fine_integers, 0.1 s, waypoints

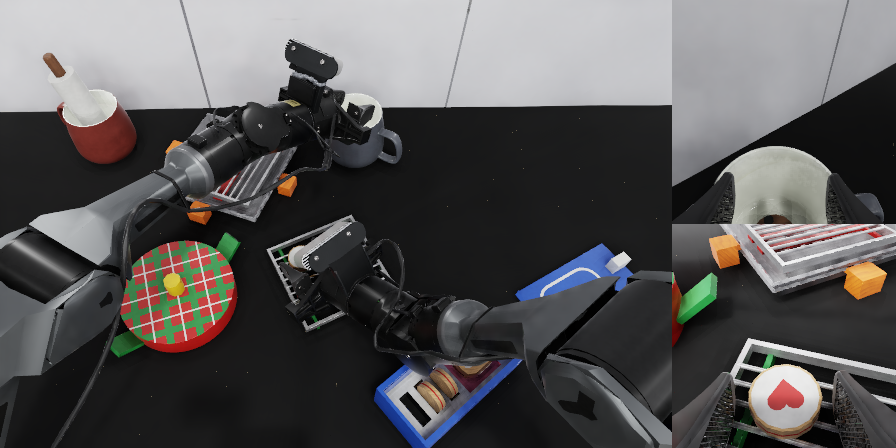R 363 9 30, 66 62 -42, 69 -73 -1, 49. L 572 -56 107, 69 -59 -42, -62 -78 6, 47. Camera 16 -37 628, 56 0 -83, 1 -100 0
36279,949,2952,-21876,-8623,-13987,4928,57231,-5637,10721,22355,-7396,13962,4693

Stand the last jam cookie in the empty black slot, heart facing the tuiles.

36344,879,2844,-21888,-8653,-13981,3378,57212,-5714,10665,22364,-7443,13968,4654
